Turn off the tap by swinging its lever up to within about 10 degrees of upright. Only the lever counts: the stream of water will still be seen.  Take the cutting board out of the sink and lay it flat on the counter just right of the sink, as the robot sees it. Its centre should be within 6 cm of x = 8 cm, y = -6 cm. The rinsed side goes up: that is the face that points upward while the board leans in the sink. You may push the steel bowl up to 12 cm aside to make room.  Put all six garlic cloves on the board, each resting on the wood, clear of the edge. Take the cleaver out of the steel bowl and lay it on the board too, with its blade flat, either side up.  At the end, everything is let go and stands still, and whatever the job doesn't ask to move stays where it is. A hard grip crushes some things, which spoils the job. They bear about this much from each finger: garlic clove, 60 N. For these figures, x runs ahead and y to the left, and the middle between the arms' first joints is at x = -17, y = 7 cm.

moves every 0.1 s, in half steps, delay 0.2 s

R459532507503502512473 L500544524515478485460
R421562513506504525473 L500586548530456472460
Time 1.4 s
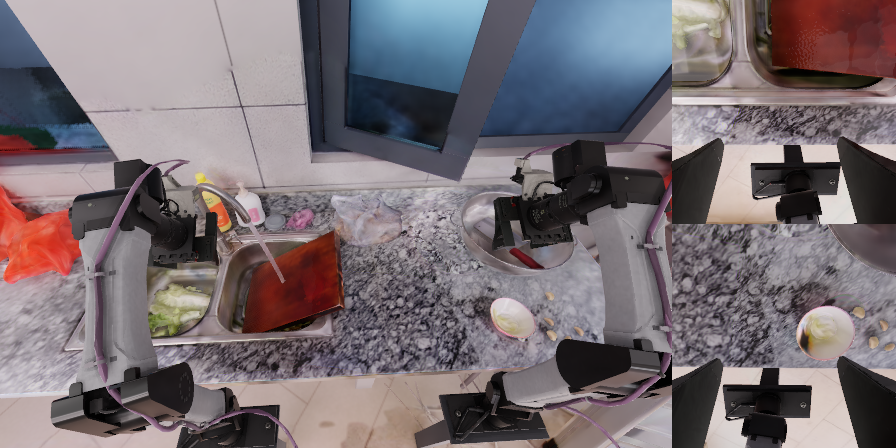C549 R597626348495591542600502508087 L424629336500589545600497505087

R387580510505506537485 L504614552538438457460
R371576503506510545500 L508612547540430449460
R367572503508512549500 L510608549543428443460
R367572501506512551500 L512606551543426441480
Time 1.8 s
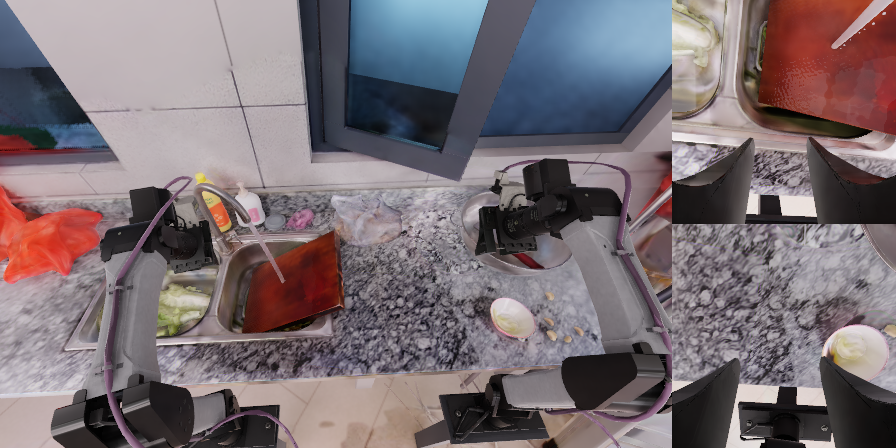C549 R585641353485588545599513508061 L422648348498578563595482526019

R367572501504512550500 L509606557543426439500
R369574501502512550500 L509602563541424439500
R369570505500512550500 L508598573541424439500
R369566509500512550500 L505602581539424439500
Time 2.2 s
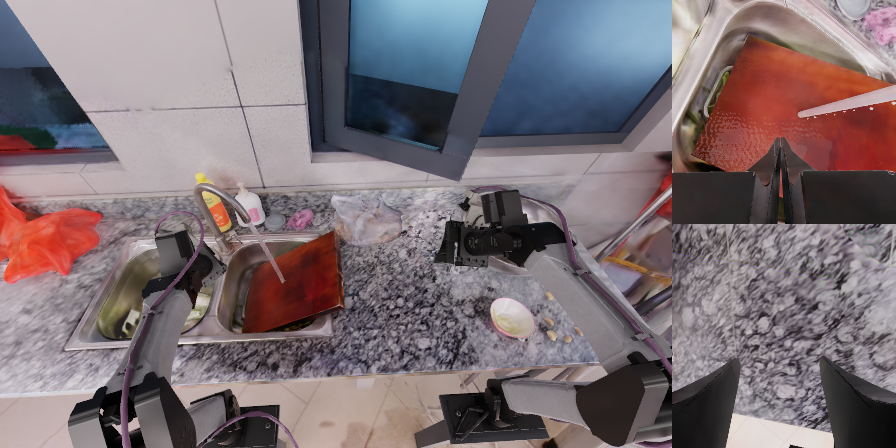C549 R564655356467579552594534507061 L422666360490557581574449545000

R368558521498512550500 L501604588535422437500
R369564527494512548500 L496596594535420439500
R371562535490512547500 L489582601537420443500
R372554541490510545500 L481572603541420447500
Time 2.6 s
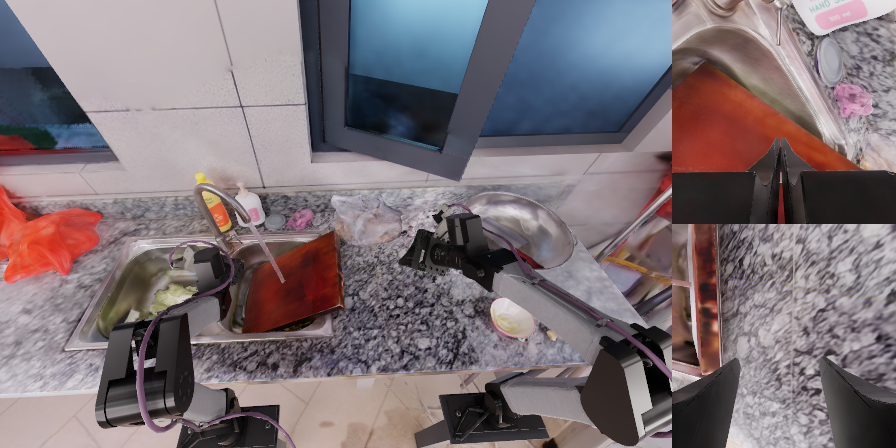C549 R543665363451565559583556508061 L425683377476542587539422548000

R373546551492510544500 L466532593535438465500
R375546556494510544500 L455502577528458478500
R381538554495510540500 L462478549521474490500
R385524556497510538500 L477470534516486495500
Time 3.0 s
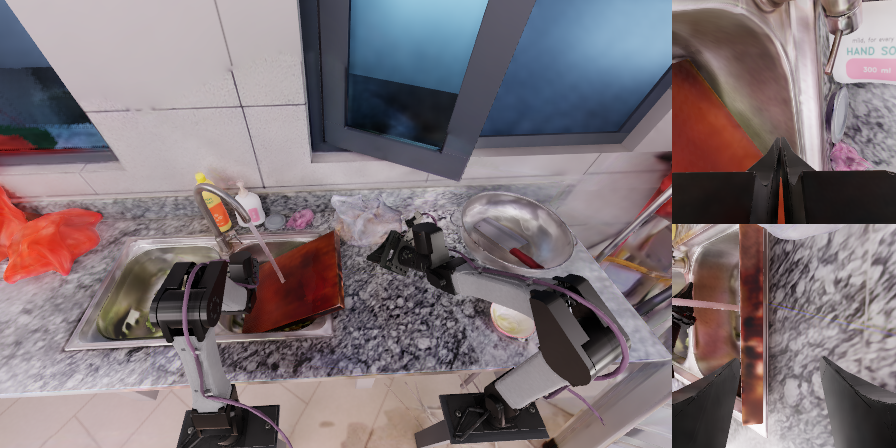C549 R523676372439551560568573507061 L424699389459540582508412547000

R406504544500510528500 L482474523512490497500
R427496528500508518500 L484474521512492499500
R456486518503506510500 L484474521512492501500
R470474520505504508500 L486476521510494501500
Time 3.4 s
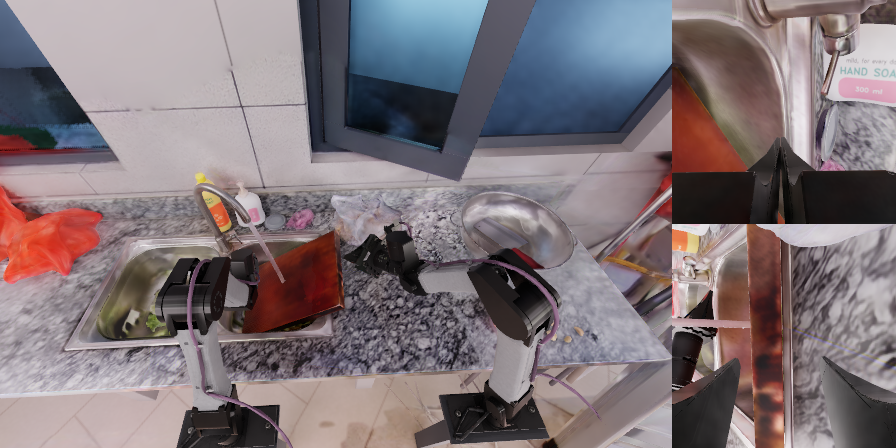C549 R509684377435546560559581502061 L423698391457539582504411545000

R480472518507504507500 L487484515506494501500
R481472516507502507500 L491490507
R481474514505502506500 L494496503
R481474514505502506500
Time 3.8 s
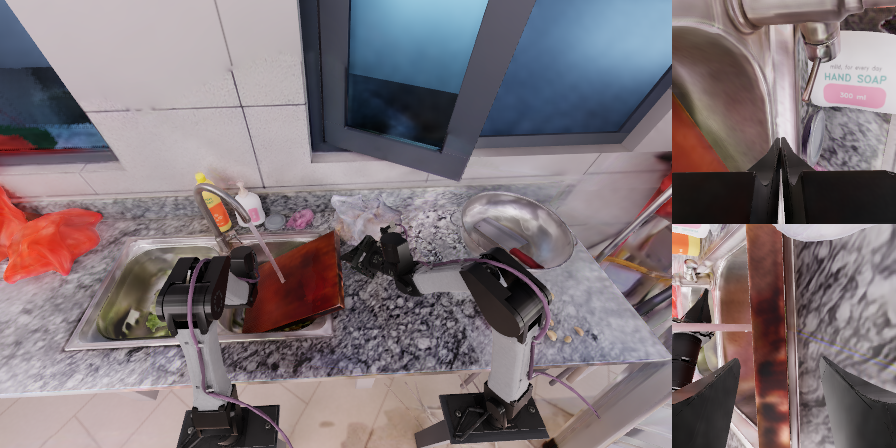C549 R508684377435545561558582501061 L422695393455535582503409541000

R485480511506500504500
R492488505
R496498502
hold
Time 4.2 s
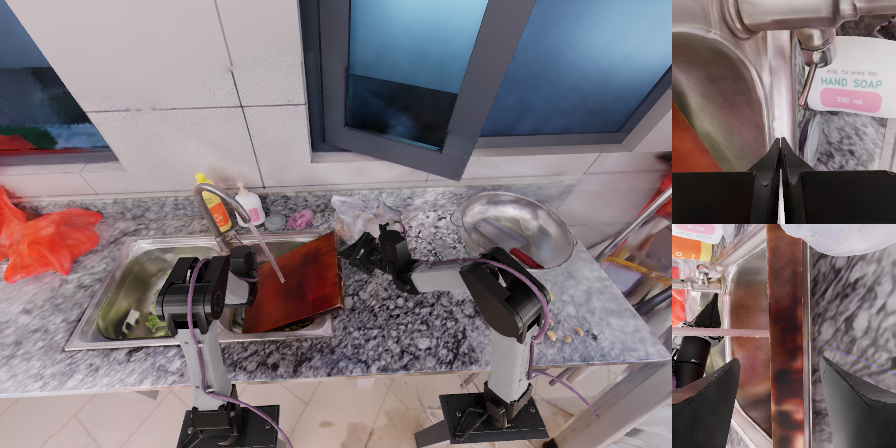C549 R506681379434542563556583503061 L421695393454535582503409541000

hold
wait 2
R490508499 L489512513
R482518498 L478522528
R474528498 L473516536
